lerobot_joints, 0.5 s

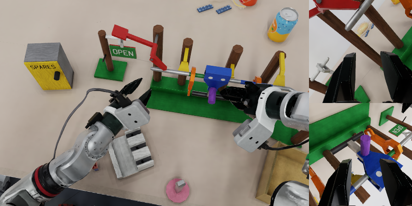R joints -83 -56 27 58 -64 -91 20, 369 -151 173, 38 63 -68, -3 74 67, 34. L joints -29 28 -32 -26 13 38 0, 375 35 138, 92 -39 -5, -31 -66 -69, 30. Camera 75 -59 662, 45 10 -89, 22 -97 0
{"right_j1.pos": -82.8, "right_j2.pos": -56.2, "right_j3.pos": 27.0, "right_j4.pos": 58.0, "right_j5.pos": -64.3, "right_j6.pos": -90.9, "right_j7.pos": 19.9, "right_grip.pos": 41, "left_j1.pos": -29.3, "left_j2.pos": 27.8, "left_j3.pos": -31.8, "left_j4.pos": -26.0, "left_j5.pos": 12.6, "left_j6.pos": 37.5, "left_j7.pos": -0.1, "left_grip.pos": 36}

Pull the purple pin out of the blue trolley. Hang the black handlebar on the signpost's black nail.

{"right_j1.pos": -82.8, "right_j2.pos": -56.2, "right_j3.pos": 27.0, "right_j4.pos": 58.0, "right_j5.pos": -64.3, "right_j6.pos": -90.9, "right_j7.pos": 19.9, "right_grip.pos": 41, "left_j1.pos": -44.3, "left_j2.pos": 20.0, "left_j3.pos": -58.4, "left_j4.pos": -20.3, "left_j5.pos": 32.1, "left_j6.pos": 61.9, "left_j7.pos": -0.8, "left_grip.pos": 36}
